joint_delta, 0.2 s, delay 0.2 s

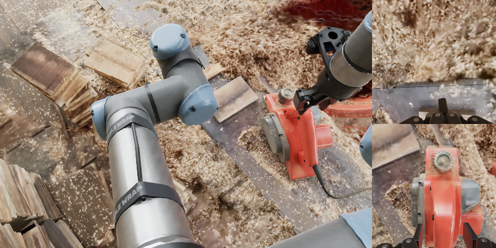R joints -48 -92 -105 -73 91 34, 453 -41 190, 0 1 -100, 12 -99 -1, 52. L joints -74 -104 -111 -62 79 -101, 523 219 63, -6 -22 -97, 89 42 -15, 0. Camera 194 281 811, 37 -3 -93, -9 -100 0

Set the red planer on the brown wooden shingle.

R504512486499492510499
